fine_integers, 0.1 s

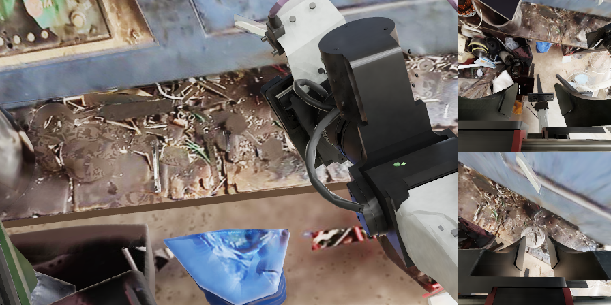R 427 -92 72, 75 23 -62, 31 -95 3, 48. L 274 189 307, 50 -2 -87, -3 -100 0, 87. Camera 140 -43 714, 39 8 -92, -24 -95 -18
42665,-9237,7162,-26920,-4509,-13119,4772,27434,18886,30706,30238,-418,8082,8700

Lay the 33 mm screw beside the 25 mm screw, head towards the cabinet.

42344,-9179,6679,-26866,-4691,-12706,4776,27416,18879,30721,30233,-422,8085,8700
